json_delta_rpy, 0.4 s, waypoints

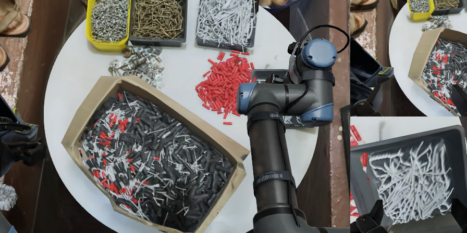R 651 -332 92, 0 0 -100, -8 -100 0, 88. L 378 300 424, 48 -3 -88, -4 -100 1, 88. Camera 233 -46 1350, 24 3 -97, 11 -99 0

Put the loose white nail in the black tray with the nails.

{"right": {"position": {"x": -27.8, "y": 43.4, "z": 109.9}, "rotation": {"roll": -0.9, "pitch": -6.9, "yaw": 0.0}}}
